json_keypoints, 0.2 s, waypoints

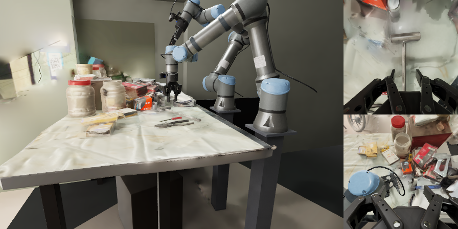R 380 -291 424, 50 0 -87, -1 -100 -1, 88. L 398 -168 86, -1 0 -100, -92 -40 1, 53. Camera 652 994 289, -20 -95 -24, -98 21 0
{"right": {"points": [319.7, -291.1, 528.1, 380.4, -236.8, 424.9, 379.0, -344.4, 423.5]}, "left": {"points": [399.2, -168.3, 206.4, 365.3, -182.9, 86.6, 431.7, -153.8, 86.2]}}

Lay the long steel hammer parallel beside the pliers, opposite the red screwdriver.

{"right": {"points": [319.7, -291.1, 528.2, 380.4, -236.8, 424.9, 379.0, -344.4, 423.6]}, "left": {"points": [399.6, -167.5, 164.5, 369.0, -180.6, 44.7, 428.5, -154.6, 44.3]}}
